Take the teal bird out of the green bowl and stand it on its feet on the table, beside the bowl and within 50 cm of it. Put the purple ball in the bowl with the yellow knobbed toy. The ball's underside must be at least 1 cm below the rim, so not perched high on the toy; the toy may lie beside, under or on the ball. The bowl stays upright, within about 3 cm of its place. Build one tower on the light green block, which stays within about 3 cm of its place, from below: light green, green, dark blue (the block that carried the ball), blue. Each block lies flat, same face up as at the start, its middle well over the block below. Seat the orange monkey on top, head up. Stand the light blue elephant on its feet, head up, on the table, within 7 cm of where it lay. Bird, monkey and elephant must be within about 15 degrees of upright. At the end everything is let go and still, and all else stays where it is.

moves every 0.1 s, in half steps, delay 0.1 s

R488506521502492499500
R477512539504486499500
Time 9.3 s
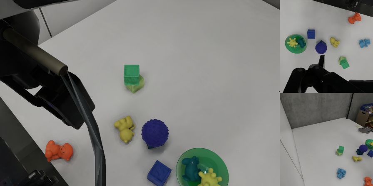C558 R472566289498599516416490553088e378519208

R465520564506476500500
R455526580508470499500
R453530587508468499500
R463524567506474498500
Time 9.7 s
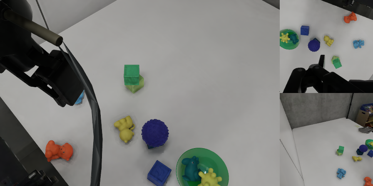C558 R467569297496598518411489544088e379519207

R467526566506474498500
R466530570508472499500
R461536578510468499500
R468530563508474499500
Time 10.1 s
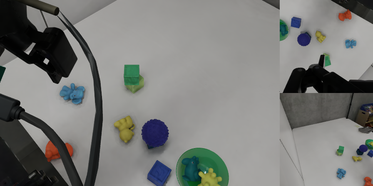C558 R461573307495598519406488532088e383518207

R468536563508472499500
R470540567508470499500
R464546575510466499500
R472538562508474499500
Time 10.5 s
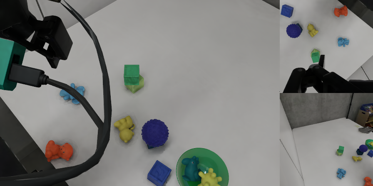C558 R457578314492597521403488520088e386516208

R472544562508472499500
R473548564508470499500
R469556571509468501500
R475546557507474502500
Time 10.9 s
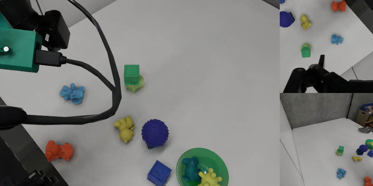C558 R453585323490597523401488506088e391514210

R477550558506474500500
R480554559508470499500
R475562565511468501500
R480552553509474501500
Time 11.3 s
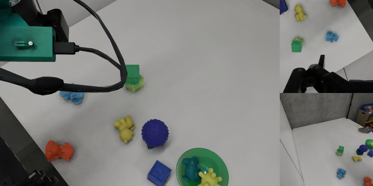C558 R449594333487596524401489490088e397511215

R484558552509474501500
R486560553509470501500
R484568560511468501500
R487556549509474501500
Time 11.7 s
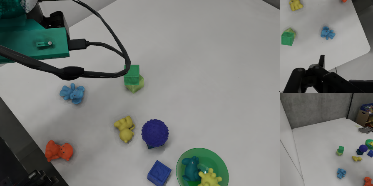C558 R445603340483596524403489476088e402508222

R489562548507474502500
R491566549509472501500
R491574556509468501500
R494560546508474499500
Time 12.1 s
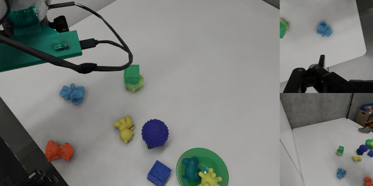C558 R443612346480595525408490463088e407506231

R497564547506474500500
R499566553508472499500
R501572559511468501500
R504560551508474499500
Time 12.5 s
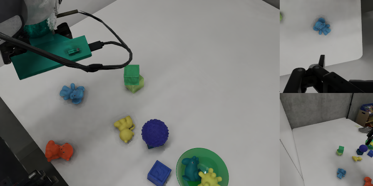C558 R441623351476594524414491451088e411505241

R506566551506474500500
R509570552508472497500
R508578556510468499500
R510564549508474497500
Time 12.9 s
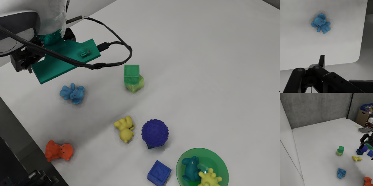C558 R440633356472593524421492439088e414506254

R512570549508474497500
R515574550508472497500
R516582554510468499500
R515568546508474497500
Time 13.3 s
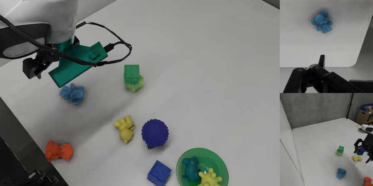C558 R440642359470593522429494430088e415508265

R516574547508474497500
R514578548508472497500
R516586549510468499500
R518570542510474499500
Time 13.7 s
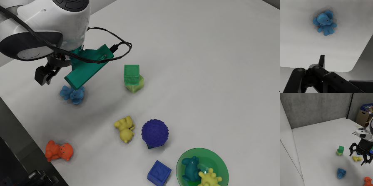C558 R441655364467592520441496419088e417514279

R522576541510474499500
R525580542510472499500
R525588544510468499500
R521572539510476499500
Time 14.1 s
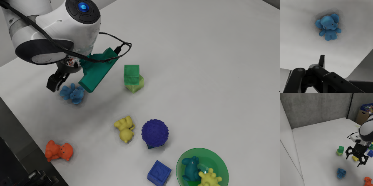C558 R442666367465592518453499412088e420521290

R523576539511474501500
R523574539511474501500
R525572538511474501500
R523566537509476501500
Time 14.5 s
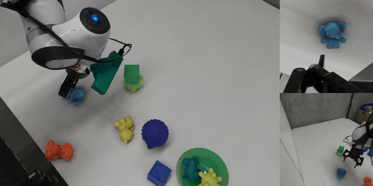C558 R445677369463592515466501406088e424528298

R517548532509482501500
R509540528507488502500
R504530526507490502500
R502526525507494502500
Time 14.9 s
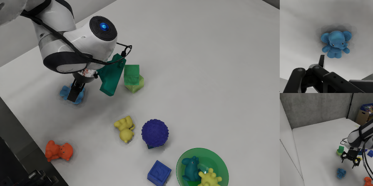C558 R447686371462592513474503404088e428535303

R501522523507494502500
R501520521507496502500
R503520520507496502500
R503520520506498500500
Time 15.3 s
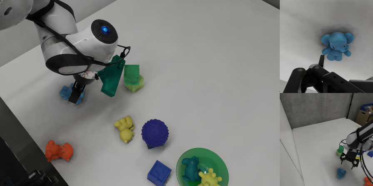C558 R446689372461591513477503403088e429538305

R505520522506498500500
R504514520
R506508519
R506504519e519508500
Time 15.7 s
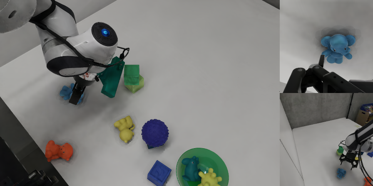C558 R445692373461591512478504403088e429540307

R508500516
R508500516
R508500512
R508500510
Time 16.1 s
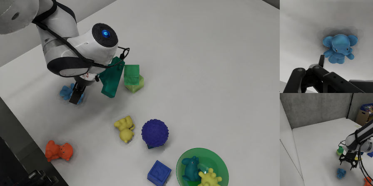C558 R446692374461591514477505403088e431540307

R504500507
R501502504
hold
hold
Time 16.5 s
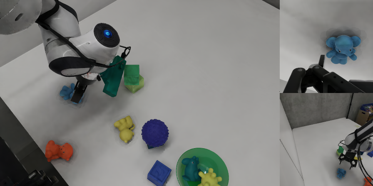C558 R446692375461591515478506403088e432541306

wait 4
R496512501
R494524506
R488540508
R485550511
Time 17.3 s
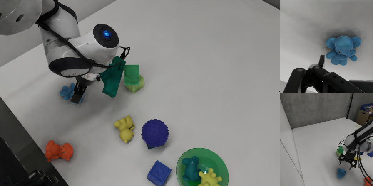C558 R446694375461591515478506403088e432542307

R483554512
R482552515
R487536513
R488530515e516526509
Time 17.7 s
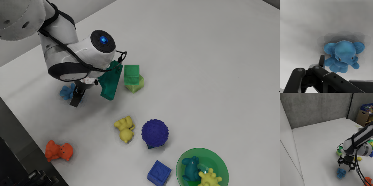C558 R443701375461591513479505402088e432547310

R490524514e516522505
R491520511
R494518506
R496518506
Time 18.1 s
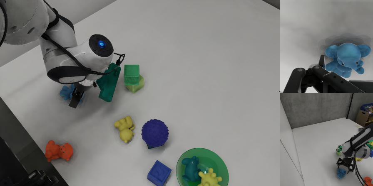C558 R442704377461591514478506403088e434550311

R493520504
R491520505
R491518505
R495512504
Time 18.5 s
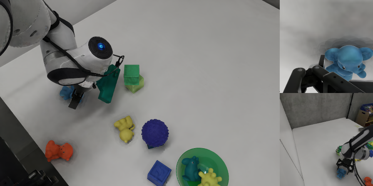C558 R441707377461591514478506403088e435552312

R497508505e512508498
R499504504e512504498
hold
hold
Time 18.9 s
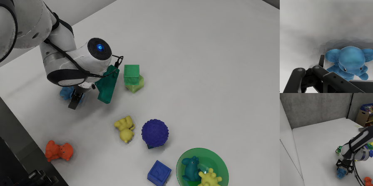C558 R440708378461591514479506403088e435553312

hold
hold
hold
hold
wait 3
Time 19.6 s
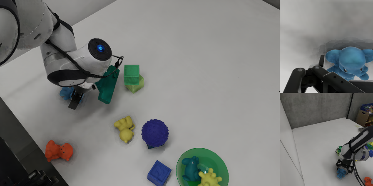C558 R440708378461591515478506403088e436553312

R502500499498500501460
R500500500498500501460
R499500498500500500460
R499500498500500500460
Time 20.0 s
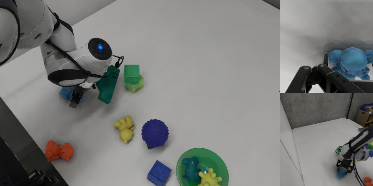C558 R440708378461591515478506403074e436553312

R497500499500500500460
R497500499500500500460
R497500499500500500460
R497500499
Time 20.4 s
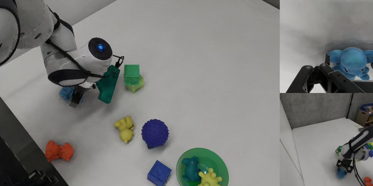C558 R440708378461591515478506403072e436553312

R497500499
R497500499
R497500499
R497500499
R497500499
R499486498
R499472498
R497448499496504501490
R497426497492506503490
R496420493482516508490
R493422485470524512490
R493430479463530515490
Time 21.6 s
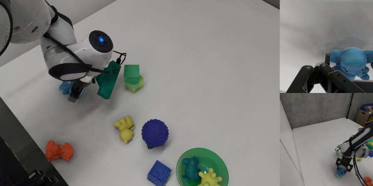C558 R441702380460590514472502404072e435550311

R492438482460534513490
R494442487460534513490
R493444492458536514490
R494444494459536516490
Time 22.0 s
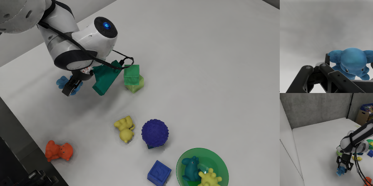C558 R440696379455589505458485410072e432546310

R494444496459536516490
R497442497458536514490
R497444497458536514490
R496446499458536514490
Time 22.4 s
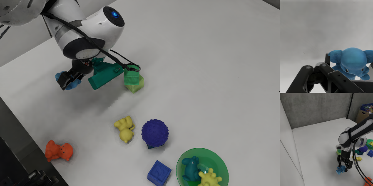C558 R438689378447585497443462428072e431546311

R494448500458534514490
R494452500458534514490
R494456502458534514490
R494460502458534514490
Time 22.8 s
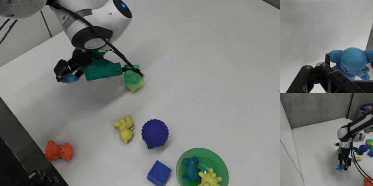C558 R437681379440579491434445449072e431547311

R493462504459536516490
R492462507459536516490
R492462509460538518490
R493462511460538518490
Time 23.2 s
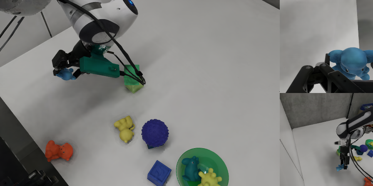C558 R436676379433573487431433474072e432548311

R494462513462538519490
R492464513462540519490e525522500
R492466513462540519490
R490468514460540520490
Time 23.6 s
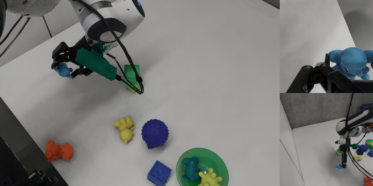C558 R435672379426566487433425501072e435551312

R488468515460540520490
R486472515460538520490
R486474515463538521490
R486478515463538521490
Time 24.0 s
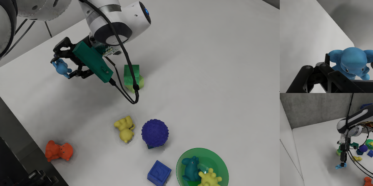C558 R433670380419558490442424529072e437553311

R488480515463540521490
R490484514461540521490
R490486514461540521490
R489490512461540521490
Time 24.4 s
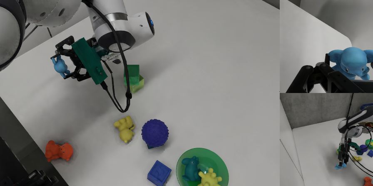C558 R432669382414551496455428553072e439555312

R489494510460540520490
R488500508460538520490
R487504506463540521490
R487508504463540521490
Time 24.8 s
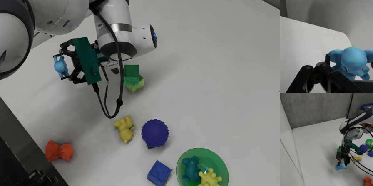C558 R431671383411545503470437571072e441557312

R489514504463540521490
R491522503460540520490
R493528504460542518490
R494538506461542517490
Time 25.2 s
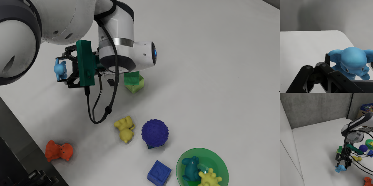C558 R430674384408539512490450586072e442560312

R494544506461542517490
R496548506461542517490
R496548508465538516490
R498536507473532513490
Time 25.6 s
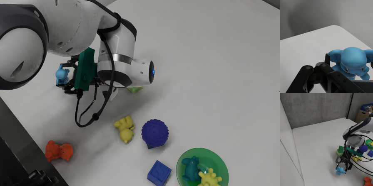C558 R429682384409535522511468594072e443563313

R500528506480524509490
R501522508485518507490
R501516508489516506490
R501512508491514505490e513506494
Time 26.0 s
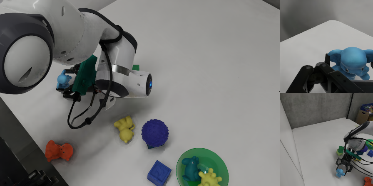C558 R429690384411534529524481595072e444567314

R501508508493512504490
R503506508495510504490
R504506505497506503490
R504508505499506503490
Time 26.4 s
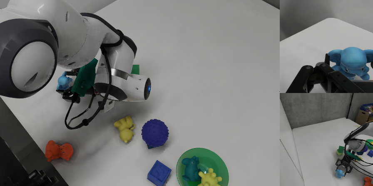C558 R429693384411534531527484595072e445569313

R503508508
R503504509
R504500511
R504496513
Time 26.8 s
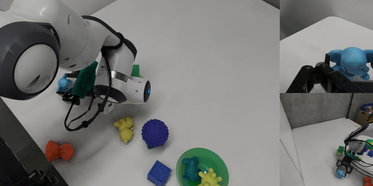C558 R429694383412534531528485595072e446570313

R504494513
R506496511
R504498505
hold
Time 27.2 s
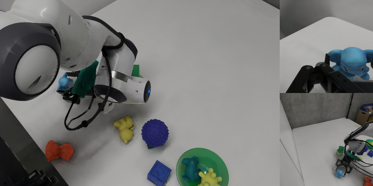C558 R429694385412534533529485594072e446570313

hold
hold
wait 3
R500500500500498500516
R500500500500498500516
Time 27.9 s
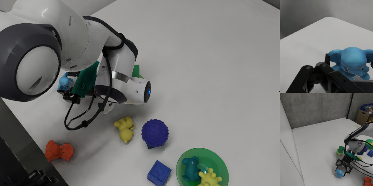C558 R429694385412534533530485594072e446570313

R500500500500498500516
R499500498500498500510
hold
hold
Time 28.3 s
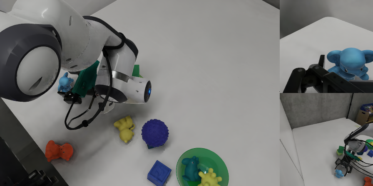C558 R430694385412534533530485594088e446570313

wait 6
R504490494
R511480494
R522464491
R534446487
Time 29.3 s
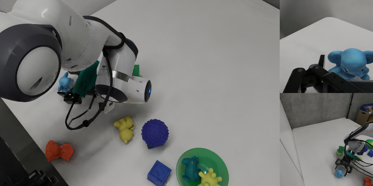C558 R430694385412534532529485595088e446570313

R549432477496504499500
R559422470493506498500
R568424456488512496482
R568428446483516493482
